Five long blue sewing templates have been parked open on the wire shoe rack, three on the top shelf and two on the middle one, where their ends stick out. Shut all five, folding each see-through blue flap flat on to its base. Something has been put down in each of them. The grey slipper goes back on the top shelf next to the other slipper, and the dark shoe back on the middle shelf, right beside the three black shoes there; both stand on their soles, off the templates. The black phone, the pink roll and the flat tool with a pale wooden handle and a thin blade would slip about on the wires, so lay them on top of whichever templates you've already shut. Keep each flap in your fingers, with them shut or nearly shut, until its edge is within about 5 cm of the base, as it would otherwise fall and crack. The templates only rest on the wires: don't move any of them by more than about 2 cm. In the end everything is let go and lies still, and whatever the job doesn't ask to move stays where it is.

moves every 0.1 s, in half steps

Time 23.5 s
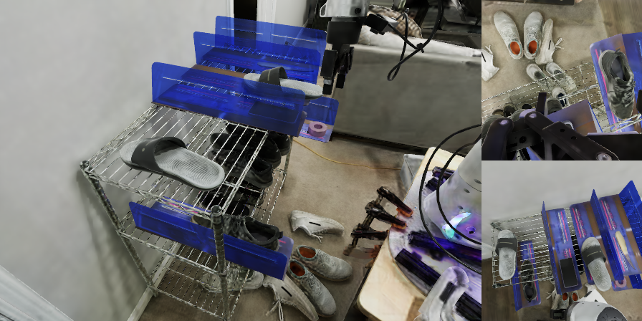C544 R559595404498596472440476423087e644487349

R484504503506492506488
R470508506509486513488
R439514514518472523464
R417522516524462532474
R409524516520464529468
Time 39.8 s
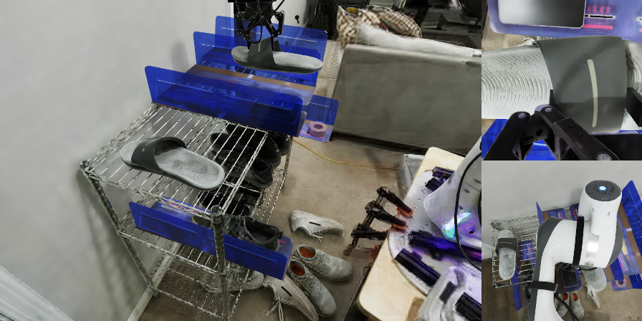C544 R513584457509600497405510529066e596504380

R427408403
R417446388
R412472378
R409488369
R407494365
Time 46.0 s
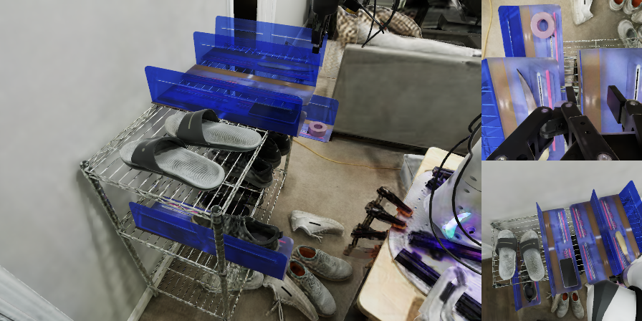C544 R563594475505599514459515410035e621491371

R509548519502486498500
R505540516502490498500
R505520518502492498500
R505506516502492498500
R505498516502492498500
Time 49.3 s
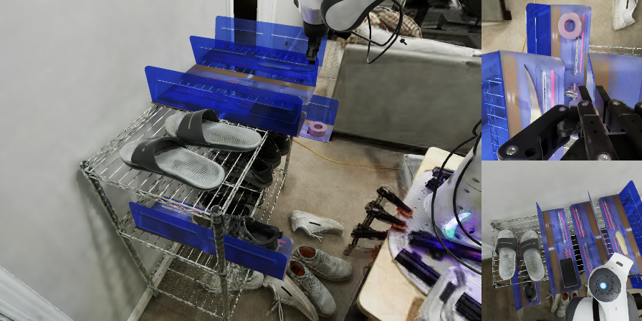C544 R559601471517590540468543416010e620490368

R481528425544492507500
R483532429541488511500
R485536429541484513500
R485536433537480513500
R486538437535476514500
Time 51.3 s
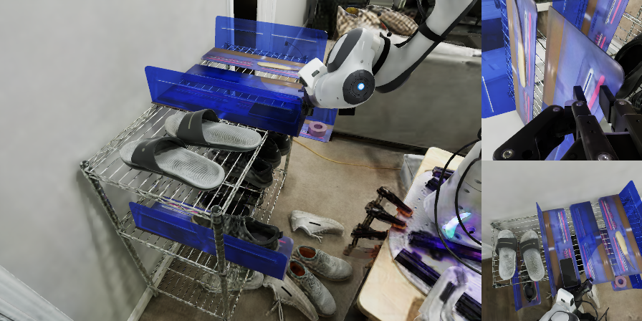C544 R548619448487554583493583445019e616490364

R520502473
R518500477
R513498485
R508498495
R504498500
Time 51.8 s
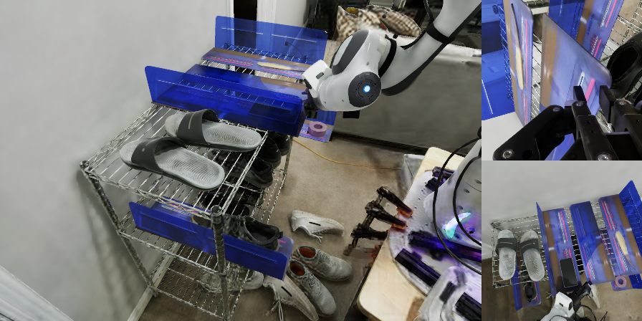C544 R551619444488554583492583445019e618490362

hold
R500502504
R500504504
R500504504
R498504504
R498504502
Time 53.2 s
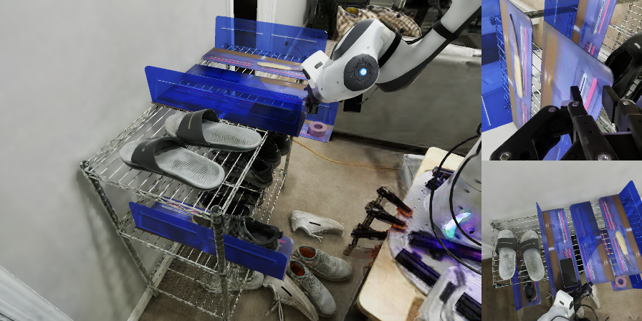C544 R551615443494562578488577437026e623489360

R479452489446512504511
R471470488443510506527
R461484487445508506518
R451494485448508504534
R443500484448508504525
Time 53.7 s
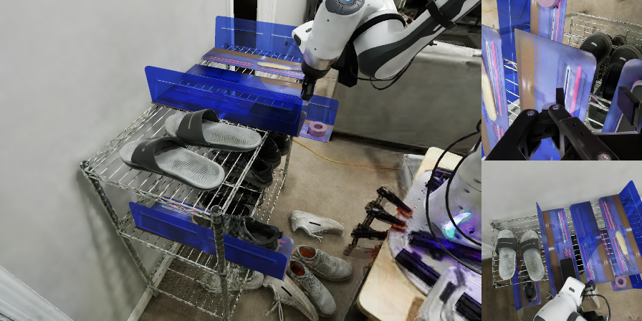C544 R547611440500586551477549416060e627488358

R427506479446510504531
R419512476444510502521
R408516470440512502514
R396516463436514502505
R406514469446510500500
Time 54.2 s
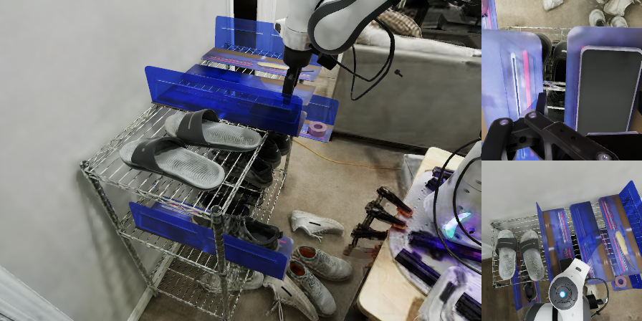C544 R534612432499599513466512407087e619490362

R417510478456506501500
R444508492474502500500
R466504502486498499500
R480500505
R488496505
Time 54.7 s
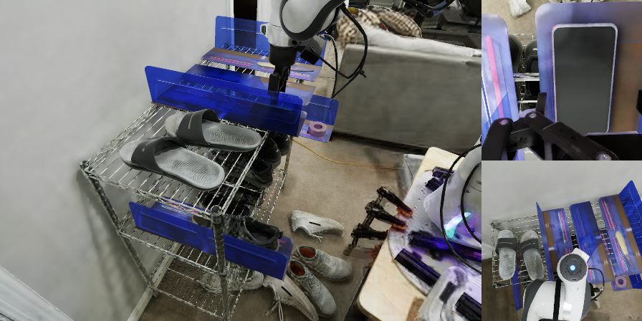C544 R527615429499600498463498407087e611493367

R490492503
R492492503
R494494504
R496498504
R500502504
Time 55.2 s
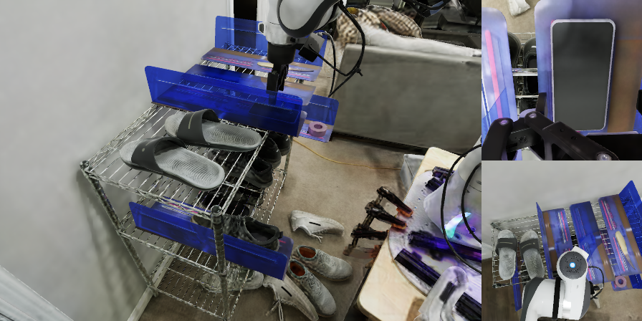C544 R525613429499600497464497407087e610493367

R502502504
hold
hold
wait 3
R500510500
R498522500500502500500
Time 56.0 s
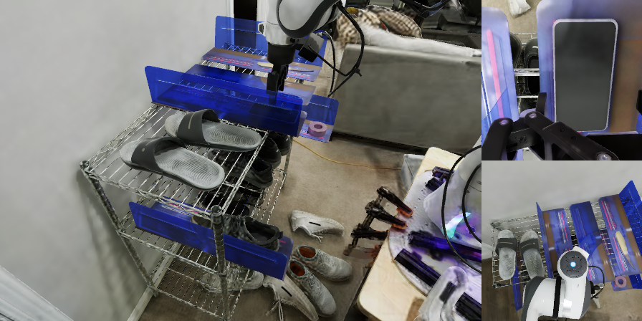C544 R526614430500600497464497407087e609493367

R498544502
R496564504
R494570506
R494570506
R494554506504502504500
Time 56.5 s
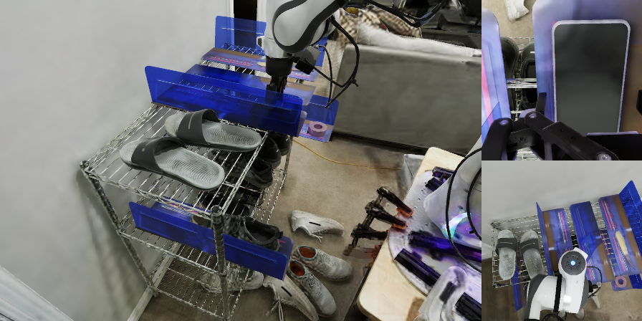C544 R526624430501600496463496407087e605496370

R494538504504502504500
R496520502504500504500
R496508500504500504500
R496504500504500504500
R496502502506500506500
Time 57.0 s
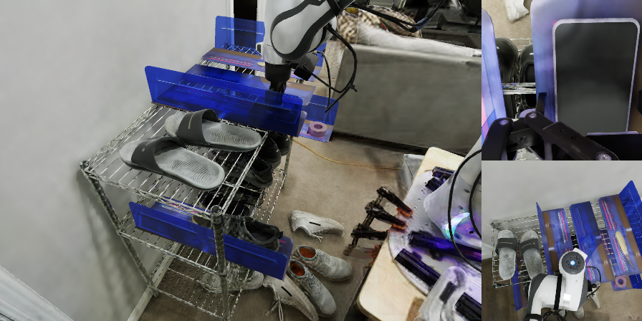C544 R526627430502600496463497407087e603497371

R496504502506500506460
R496506500504500504460
R500506496502500502460
R500500500500500500460
R500500500500500500460
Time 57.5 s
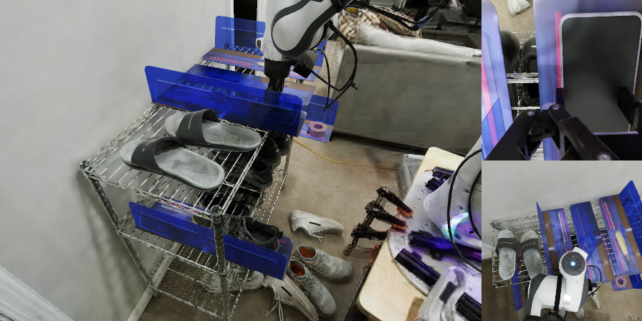C544 R524624432499600498463497407050e604497370

R500504496500500500460
R501508492498500498460
R503510490498500498464
R503512488498498498474
R505514488498498498484
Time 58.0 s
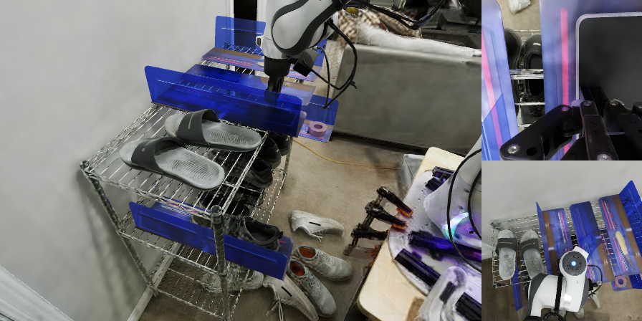C544 R524624432498600498463498407003e604496370

R505514488498500498494
R505512490
R505512490
R505516490
R505518490
R506520496
R508520501
R512520507
R513520515
R517520521
R518520525
R518520527
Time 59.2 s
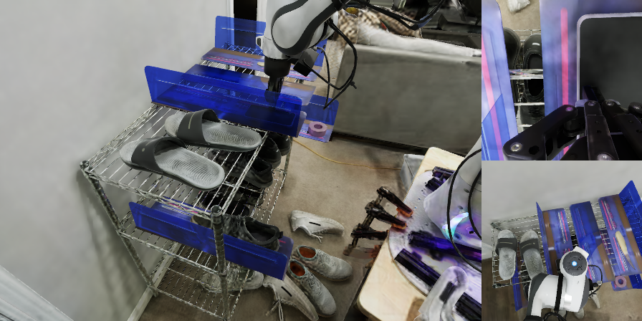C544 R524624432498600498463497407000e604496370

R520520527
R520520527
R518520527
R520514529
R520508529
R518498527500500496514
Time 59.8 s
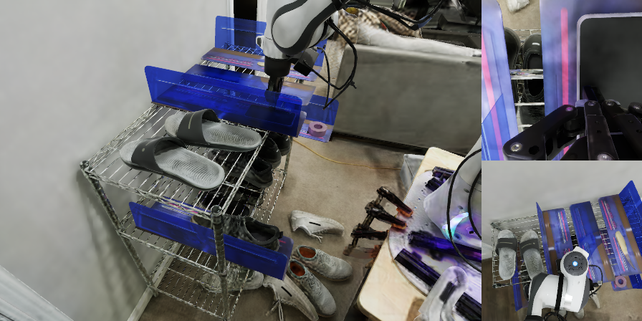C544 R524624432498600497463497407001e604496370

R516488523500500496511
R513488513500500494540
R510488505502498494535
R504488496502498494540
R503488490504498494540
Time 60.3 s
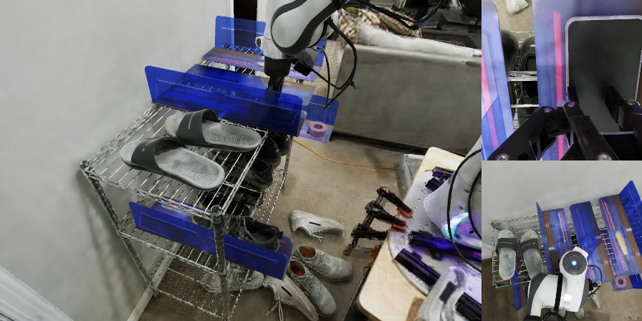C544 R524624431499600496464496407036e604496370

R503486492504500494540
R502484496504500496540
R506482504504502496537
R505480510506504496528
R507480513506504496519
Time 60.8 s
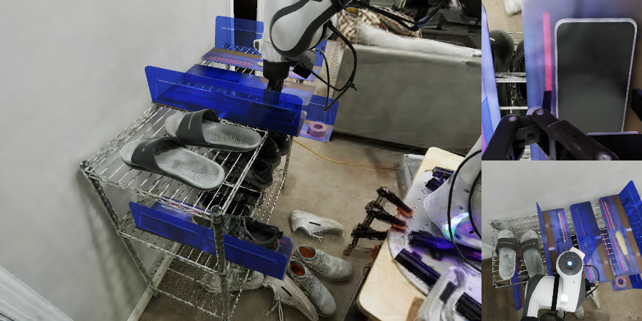C544 R523625428500600496466496406082e604496369

R505480512506504496509
R505480512504504498500
R503480510
R503480508
R504484506
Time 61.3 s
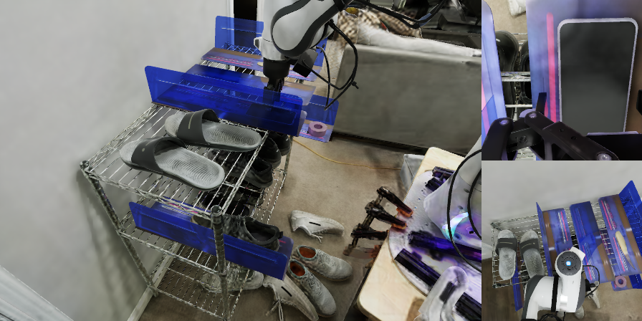C544 R524623429500600498465499406087e604496369

R504490506
R502496504
hold
hold
R498504500
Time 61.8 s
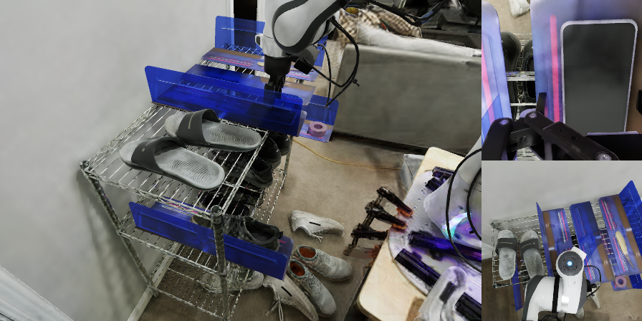C544 R524622430500600498464499407087e605495369

R498504500
R498504500
R498504500
R498504500
R498504500
R498504502
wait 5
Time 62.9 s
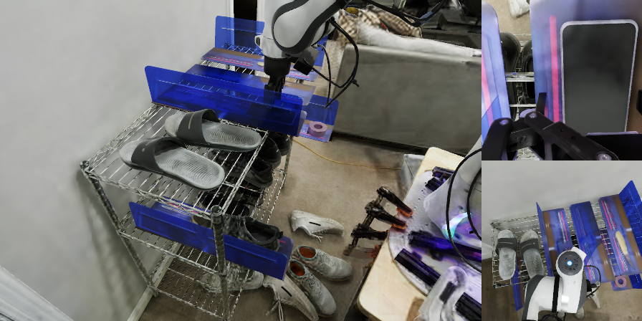C544 R524622430501600498464499407087e605496369

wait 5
R498502498
R496504496
R495510492
R491516489498498502500
R491520491
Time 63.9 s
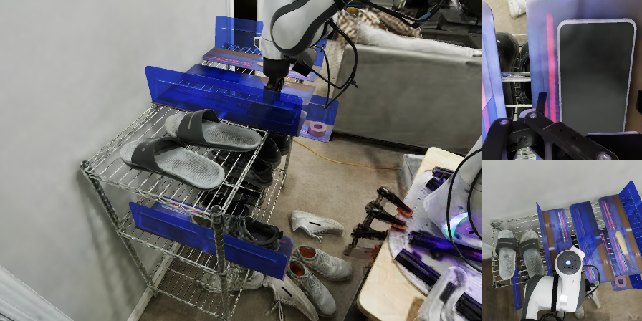C544 R524623429501600498465498406087e604496369

R490522495
R490522499
R490524501
R490522501
R490522499
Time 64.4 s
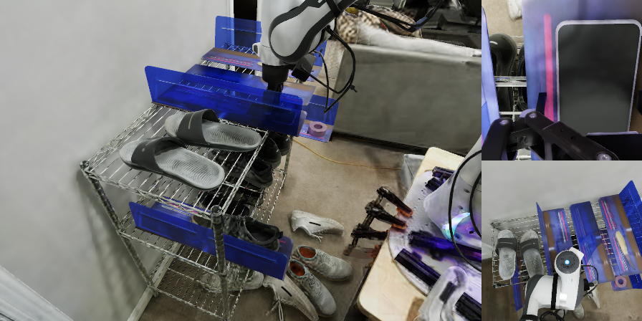C544 R524627429502600497465498406087e602497370

R490518499500500506500
R492514499500500506500
R492508499500500506500
R492504499500502506500
R492502499500502506500
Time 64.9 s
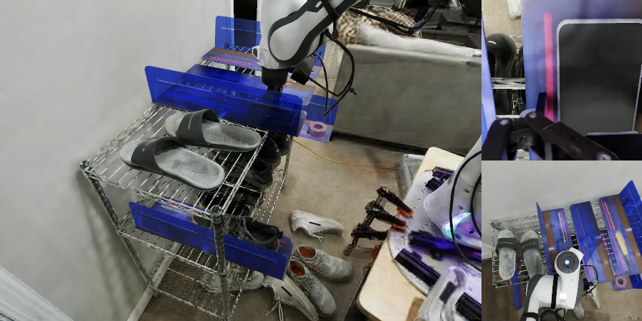C544 R523629429502600497466498406087e601498371

R492502499500502506500
R494502498
R498502498
R502502496
R504502496
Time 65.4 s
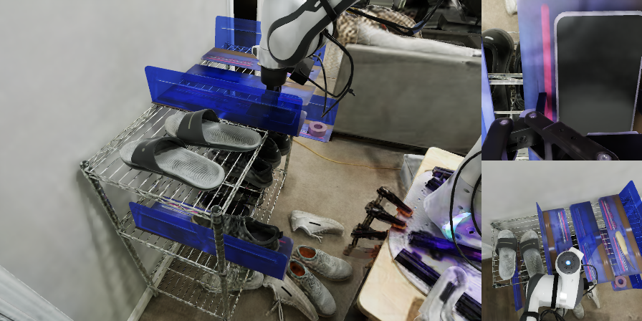C544 R522629429500600497465497406087e601498371

R504502496
R504500496
R504500496
R504500496
R504500496
R504500496
R504500496
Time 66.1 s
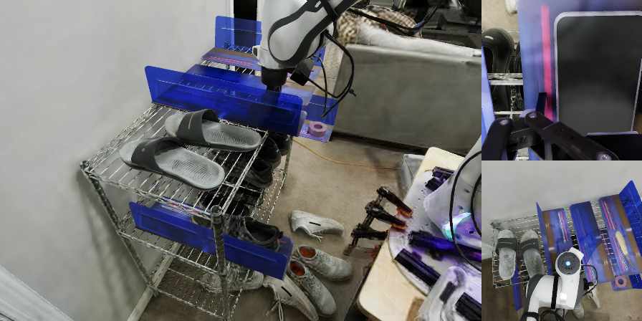C544 R522629429499600498465498406087e601498371

R504500496
R504500496
R504500496500500500460
R504500498500500500460
R502502496500500498460
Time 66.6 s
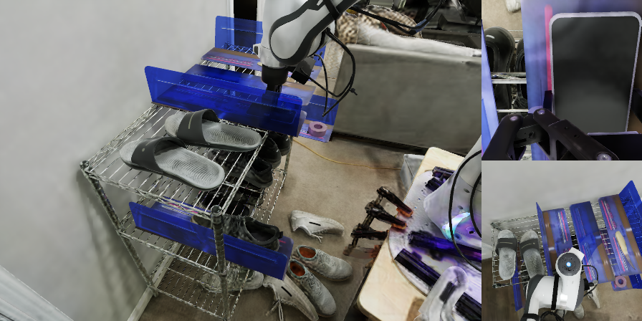C544 R522628429499600498465498406076e602497371

R504504496498500498460
R502502496498500498460
R502502496498500498460
R502502496
R502502496
R502502496
R502502496
R502502496
R502502496
R504494498
R504484500
R506464506
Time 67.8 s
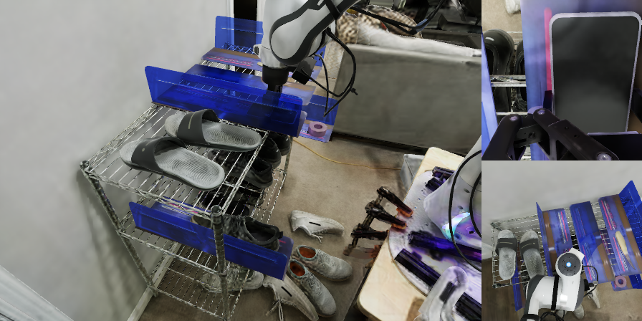C544 R523628428500600497465497406076e602497370

R505446512
R501440518
R494438524
R492448524
R490460523
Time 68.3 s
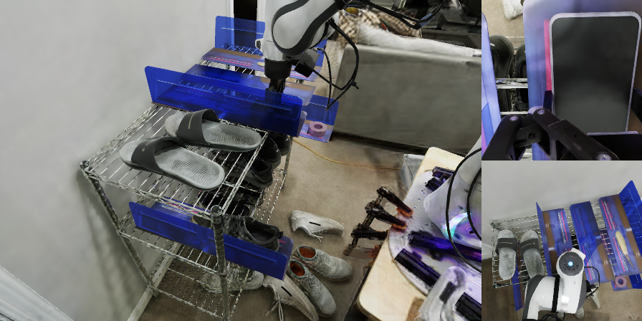C544 R525623428501600495465496407076e605496369

R490468523
R490472523
R490474523506498502490
R490472523506498502490
R493476522
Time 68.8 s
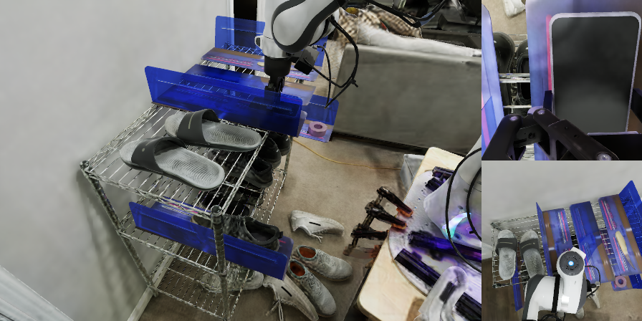C544 R524621429499600496465496406076e605495369

R497482516
R499490510
R502498504
hold
hold
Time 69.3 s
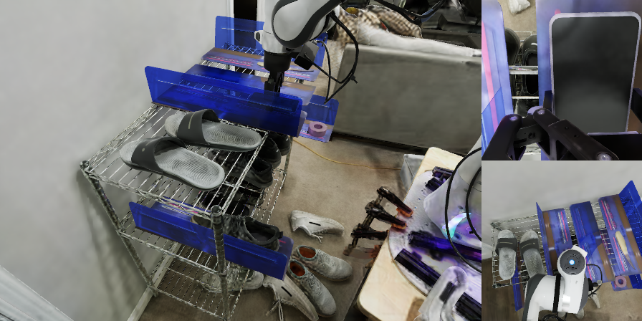C544 R523619431499600497466497406076e606495369

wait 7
R498502524
R497502548
R493500598
R490498640
R486498669
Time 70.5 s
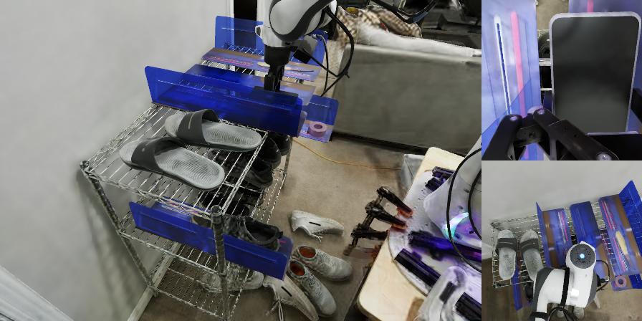C544 R525618443500600499465499406076e603498373

R482502681
R476510667
R470516648494496502490
R468528612494496504490
R466536584494496504490
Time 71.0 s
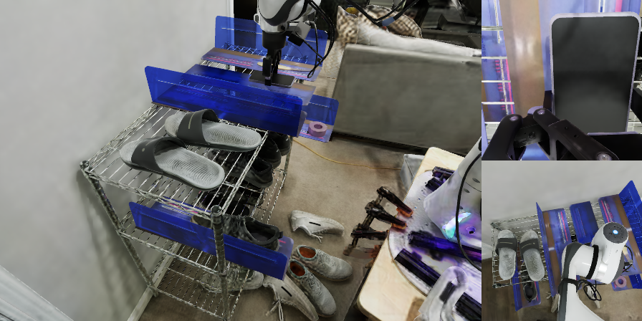C544 R525619470502600499465500406076e595507385

R470546550496496506490
R474548528496498506490
R477538514496498506490
R477528510497498508490
R479514511497498508490
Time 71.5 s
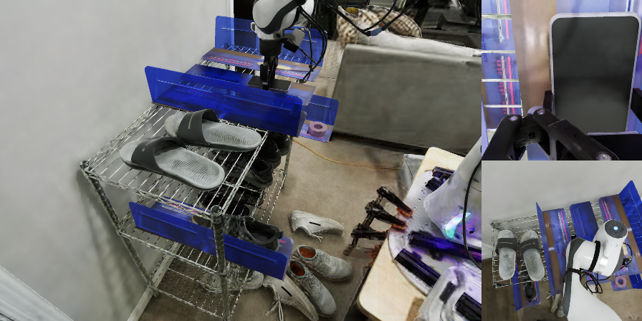C544 R524626474504600498465500406076e591513390

R479506509497498510490
R479502509497498510490
R479502509497498510490
R481504509497498510514
R481506509497498508511
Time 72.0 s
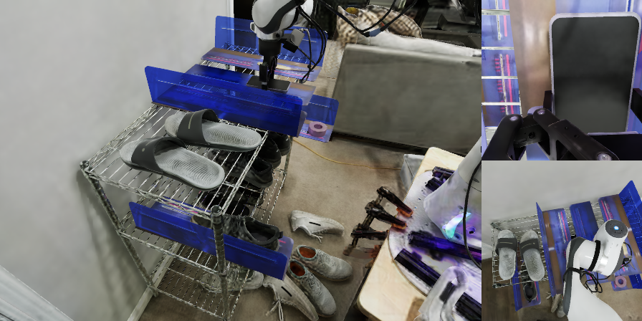C544 R523626474502600498465499406078e591513390

R485508509499498508511
R489508507500500506506
R494508504
R494508500
R494508500
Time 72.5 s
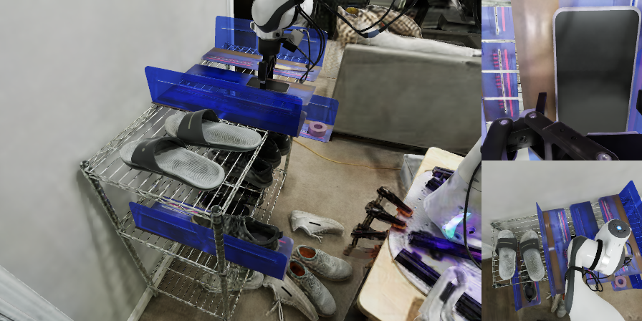C544 R522626475500600497466497406087e591514391

R496508500
R498506500
hold
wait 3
R502478498
R502458498
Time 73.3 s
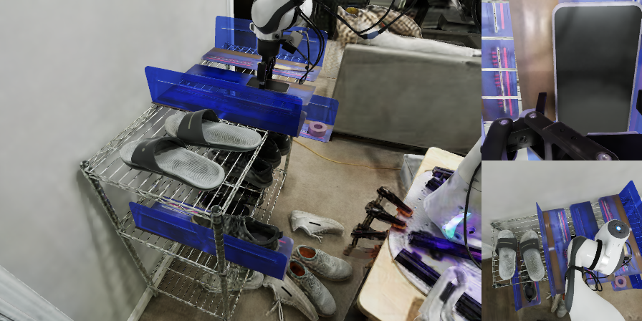C544 R521627476499600498466497406087e591514391

R506422478
R513390457
R524372407
R533366366494500496500
R546376333494502494482
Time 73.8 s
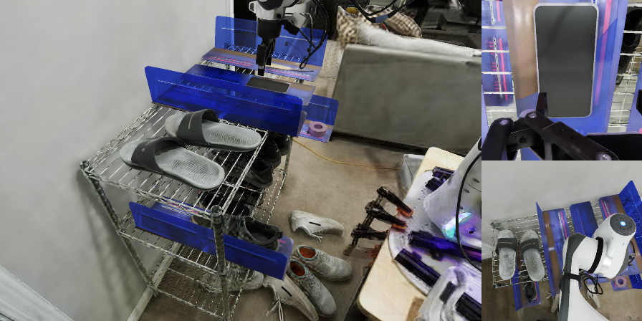C544 R519609468495600497468495406086e597506384

R555386315495504492482
R563398308495506490468
R569408306497506490479
R572422304497508490471
R574434305499508490481
